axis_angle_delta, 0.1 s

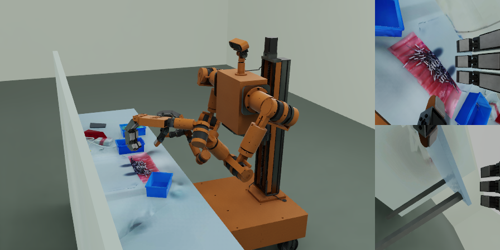R 347 -418 -72, 93 4 -37, -4 100 3, 114, tips -129 -30 147, -226 -162 111, -204 -195 108, -175 -220 96. L 605 202 110, -4 11 -99, 98 19 -2, 61, tips -134 56 132, -154 125 129, -129 152 128, -103 176 117. Base. Camera 1025 1931 858, -31 -89 -34, -94 33 0

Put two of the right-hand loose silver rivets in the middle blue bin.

right position: 0.0 0.0 0.0; thumb: 0.0 0.0 0.0; index: 0.1 0.0 0.1; middle: 0.1 0.1 0.1; ring: 0.0 0.0 0.0
left position: 0.0 0.0 0.0; gripper: 6.0; thumb: 0.0 0.0 0.0; index: -0.1 0.1 0.0; middle: -0.1 0.1 0.0; ring: 0.0 0.0 0.0
base: 0.7 -0.7 0.0
